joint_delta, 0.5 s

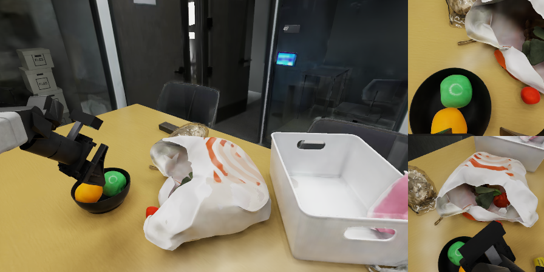R joints 40 87 81 -49 25 33, 310 196 137, 67 1 -74, 0 -100 -1, 66. Camera 72 -319 510, 74 49 -46, 54 -84 -2

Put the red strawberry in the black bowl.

R450517463443623711496
